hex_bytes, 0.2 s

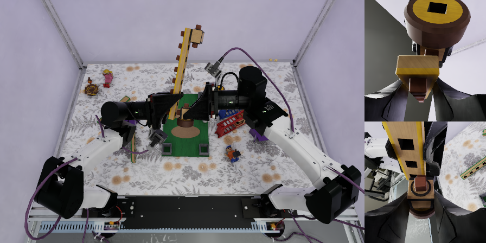R 9 590 380, -99 10 6, 11 68 72, 31. L -19 552 405, 97 -21 -12, 23 67 70, 31. Camera 944, -1 86 51, 100 1 0

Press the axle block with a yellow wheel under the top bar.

8038067CF7CE8157EEFFF7FD7F8801800800800FFF
